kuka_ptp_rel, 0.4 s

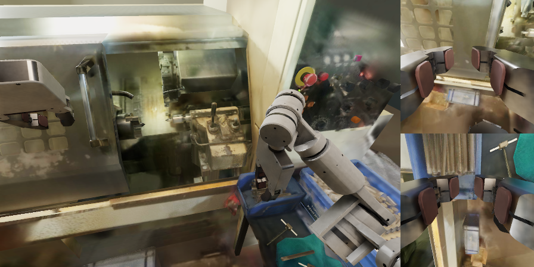R joints 155 -95 43 85 40 -129 -41, 529 -254 157, 15 -10 -98, -98 -15 -13, 36. L joints -42 60 148 103 -92 -138 94, 506 409 506, 63 30 -72, 35 -93 -8, 44. Torso joints 324. Base. Camera 58 1 806, 80 0 -60, 0 -100 0

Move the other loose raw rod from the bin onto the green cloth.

R: PTP_REL {A1 0.23, A2 -1.11, A3 0.02, A4 -2.14, A5 -3.76, A6 2.86, A7 -2.19}
R: GRIP(35.8)
L: GRIP(43.3)
